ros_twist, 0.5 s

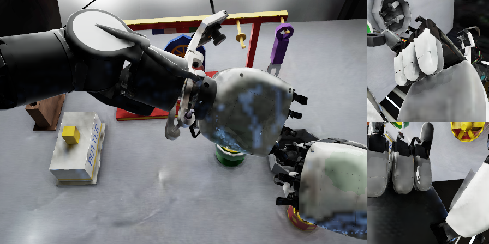R 331 -161 81, 6 -4 -100, -40 -92 1, 73, tips 40 124 70, 44 24 78, 27 74 5, 40 74 -9, 51 73 -27. L 423 -42 115, 4 1 -100, -36 -93 -2, 27, tips 35 -99 69, 35 -45 71, 12 -75 5, 24 -76 -10, 38 -78 -26. Camera 168 25 491, 56 3 -82, -2 -100 -5

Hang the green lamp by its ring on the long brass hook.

right_twist: {linear: {x: -0.009, y: 0.016, z: -0.030}, angular: {x: 0.02, y: 0.00, z: 0.05}}
right_gripper: {position: 0.072}
right_thumb: {thumb_x: 0.000, thumb_y: 0.000, thumb_z: 0.000}
right_index: {index_x: 0.000, index_y: 0.000, index_z: 0.000}
right_middle: {middle_x: 0.000, middle_y: 0.000, middle_z: 0.000}
right_ring: {ring_x: 0.000, ring_y: 0.000, ring_z: 0.000}
right_little: {little_x: 0.000, little_y: 0.000, little_z: 0.000}
left_twist: {linear: {x: 0.151, y: -0.028, z: 0.043}, angular: {x: 0.01, y: 0.07, z: 0.72}}
left_gripper: {position: 0.006}
left_thumb: {thumb_x: 0.000, thumb_y: 0.000, thumb_z: 0.000}
left_index: {index_x: 0.000, index_y: 0.000, index_z: 0.000}
left_middle: {middle_x: 0.000, middle_y: 0.000, middle_z: 0.000}
left_ring: {ring_x: 0.000, ring_y: 0.000, ring_z: 0.000}
left_little: {little_x: 0.000, little_y: 0.000, little_z: 0.000}
